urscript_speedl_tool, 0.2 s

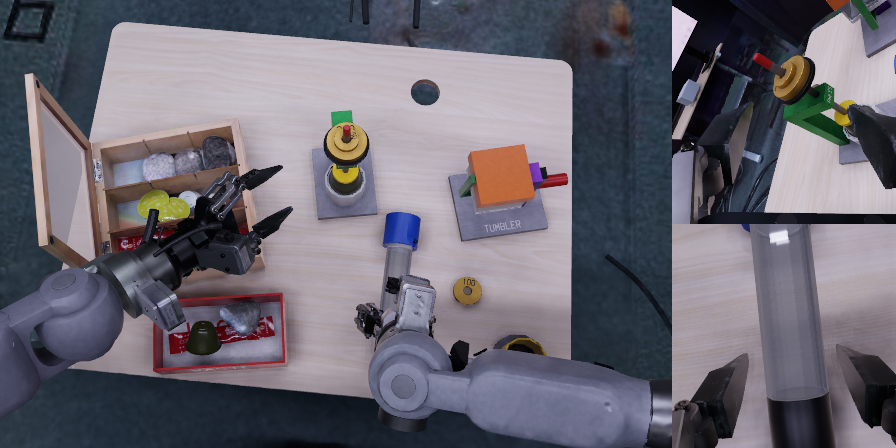R 85 1136 205, 0 91 42, 99 7 -14, 61. L -71 924 322, 73 31 61, 17 78 -60, 63. Camera 1165, 0 96 29, 100 0 0

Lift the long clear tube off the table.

speedl(in_tool([-0.003, 0.002, 0.031, 0.00, 0.00, 0.01]), a=5) # right
rq_move(77) # right
speedl(in_tool([0.000, 0.000, 0.000, 0.00, 0.00, 0.00]), a=5) # left
rq_move(69) # left
